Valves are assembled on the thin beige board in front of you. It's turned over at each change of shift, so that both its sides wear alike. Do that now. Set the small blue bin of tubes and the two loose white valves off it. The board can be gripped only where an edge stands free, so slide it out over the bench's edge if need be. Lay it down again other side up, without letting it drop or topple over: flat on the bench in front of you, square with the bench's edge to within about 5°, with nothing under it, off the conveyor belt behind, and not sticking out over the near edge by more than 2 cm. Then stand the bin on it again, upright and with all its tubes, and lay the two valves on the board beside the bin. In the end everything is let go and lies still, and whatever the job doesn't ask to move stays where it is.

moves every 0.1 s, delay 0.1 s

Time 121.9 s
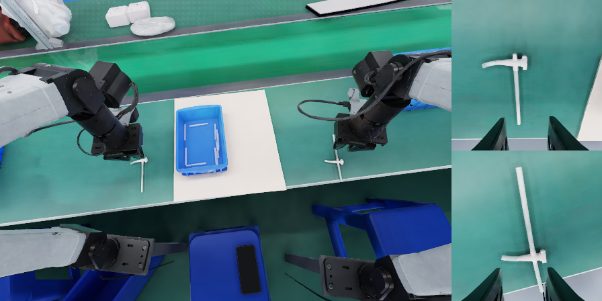C565 R573625309500600495597499477033 L436620302498600495599503515032

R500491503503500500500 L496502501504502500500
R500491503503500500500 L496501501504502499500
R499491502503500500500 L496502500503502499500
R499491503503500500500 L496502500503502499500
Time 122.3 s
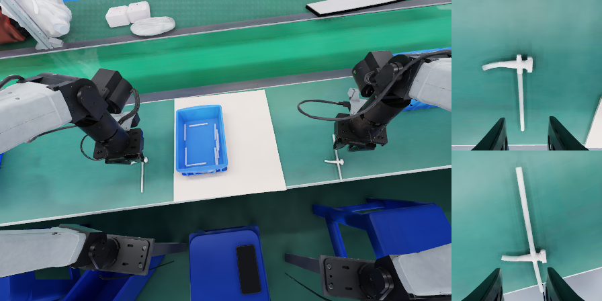C565 R573625309500600495597499477033 L435623302498600496599503515032

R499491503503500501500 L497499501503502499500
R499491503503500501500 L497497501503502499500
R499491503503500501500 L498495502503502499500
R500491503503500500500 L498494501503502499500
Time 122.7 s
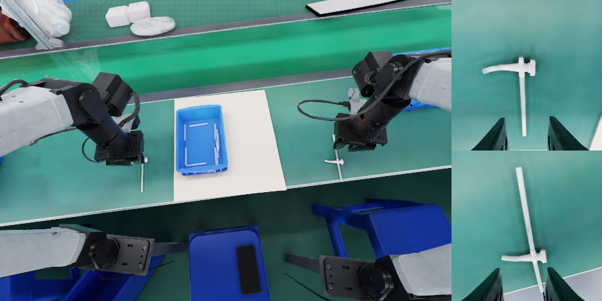C565 R573625309500600495597499477033 L435625302498600497599503515032

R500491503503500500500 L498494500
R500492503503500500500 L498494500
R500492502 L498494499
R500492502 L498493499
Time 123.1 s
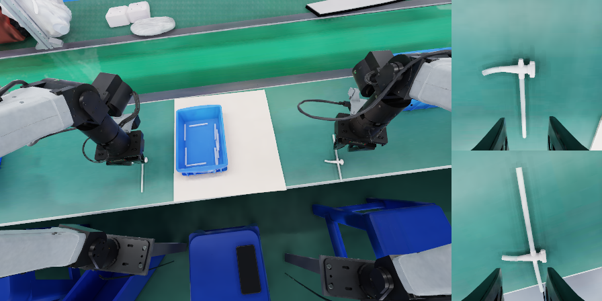C565 R573624309500600495597499477033 L435625302498600497599503515032

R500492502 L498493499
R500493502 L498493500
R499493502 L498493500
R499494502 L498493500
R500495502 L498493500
